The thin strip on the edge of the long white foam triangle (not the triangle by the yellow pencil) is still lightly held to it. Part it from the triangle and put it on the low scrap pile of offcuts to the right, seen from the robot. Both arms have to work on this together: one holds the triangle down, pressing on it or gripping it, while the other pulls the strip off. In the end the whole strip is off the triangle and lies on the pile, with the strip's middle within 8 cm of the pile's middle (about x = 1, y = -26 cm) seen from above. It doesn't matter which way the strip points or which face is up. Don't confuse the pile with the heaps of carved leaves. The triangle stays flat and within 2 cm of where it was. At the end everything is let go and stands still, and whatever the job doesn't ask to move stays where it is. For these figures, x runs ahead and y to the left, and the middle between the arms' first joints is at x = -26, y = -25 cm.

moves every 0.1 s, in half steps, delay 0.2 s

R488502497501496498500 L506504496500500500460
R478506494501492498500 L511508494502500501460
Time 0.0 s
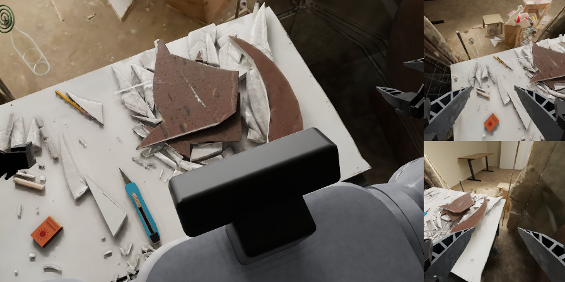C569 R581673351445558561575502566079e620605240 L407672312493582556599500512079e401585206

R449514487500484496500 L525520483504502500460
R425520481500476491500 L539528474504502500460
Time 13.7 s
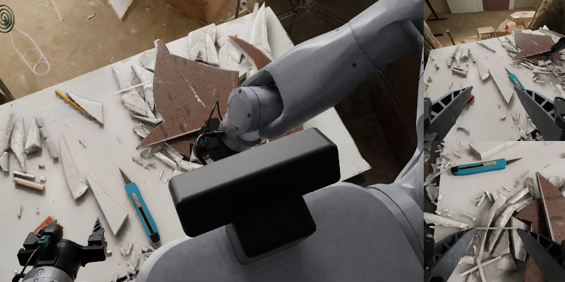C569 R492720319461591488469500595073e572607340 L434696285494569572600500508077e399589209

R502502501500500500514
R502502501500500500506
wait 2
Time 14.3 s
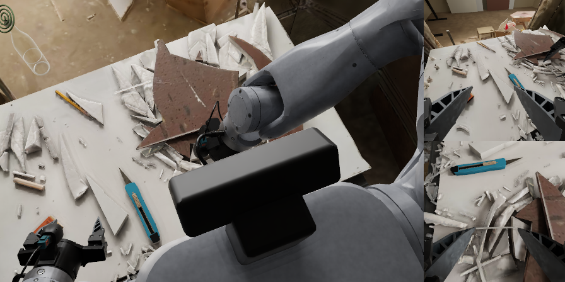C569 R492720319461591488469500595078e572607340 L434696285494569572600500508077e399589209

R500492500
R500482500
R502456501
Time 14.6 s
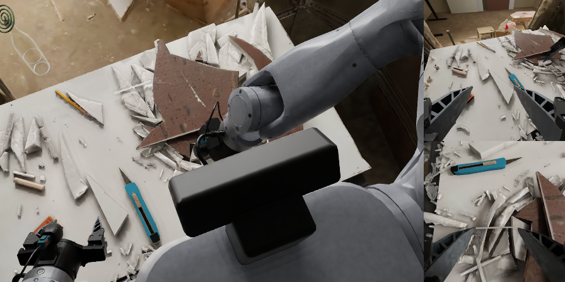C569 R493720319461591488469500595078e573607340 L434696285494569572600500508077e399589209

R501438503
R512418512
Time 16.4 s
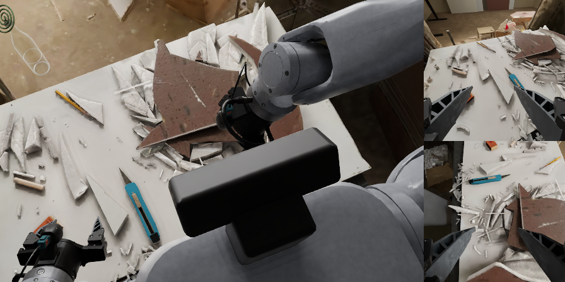C569 R503694323461591488469500595078e592590333 L434696285494569572600501508077e399589209

hold
hold
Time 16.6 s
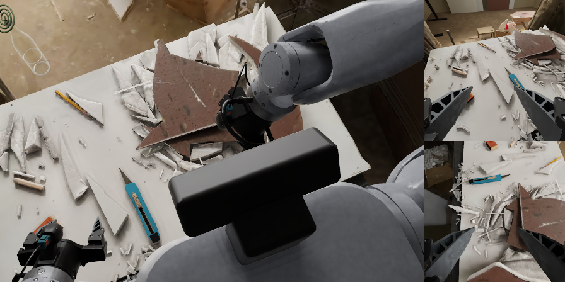C569 R503694323461591488469500595078e592590333 L434696285494569572600501508077e399589209

hold
hold
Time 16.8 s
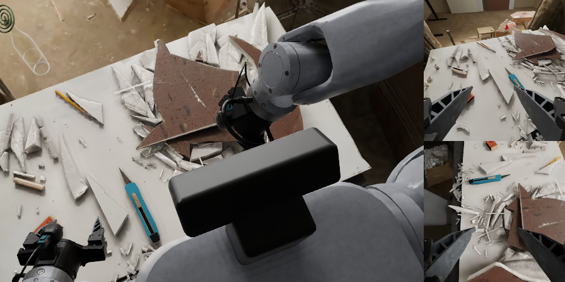C569 R503694323461591488469500595078e592590333 L434696285494569572600501508077e399589209

done
